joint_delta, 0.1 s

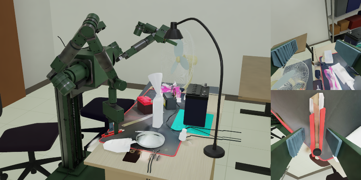R joints 46 81 -65 -123 124 29 9, 277 -315 19, 0 0 -100, 82 -57 0, 46. L joints -36 38 -15 -135 -68 97 -60, 463 377 409, 93 3 -37, -10 -94 -31, 86. Camera 905 -1674 802, -32 88 -34, 94 34 0

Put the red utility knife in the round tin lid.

R498504498499496494504501 L498502499500498501499500
